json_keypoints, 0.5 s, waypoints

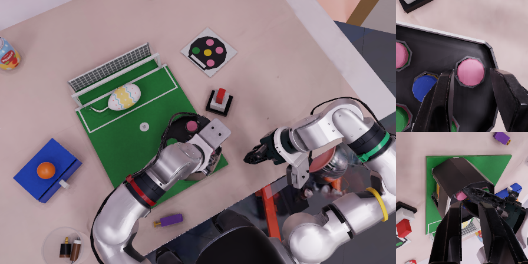R 196 -160 182, 24 53 -82, -23 85 48, 16. L 268 -99 114, 12 -45 -88, -97 -25 0, 34. Camera 93 36 915, 27 -17 -95, -52 -85 0
{"right": {"points": [167.7, -222.8, 279.7, 200.5, -175.1, 173.1, 192.1, -144.2, 190.6]}, "left": {"points": [253.3, -44.9, 219.9, 241.3, -106.1, 113.8, 293.8, -92.5, 114.0]}}

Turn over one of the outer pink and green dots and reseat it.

{"right": {"points": [167.6, -222.8, 279.7, 200.7, -175.5, 172.9, 192.0, -143.9, 190.7]}, "left": {"points": [254.2, -45.6, 215.8, 258.8, -101.7, 109.4, 278.1, -96.5, 109.4]}}
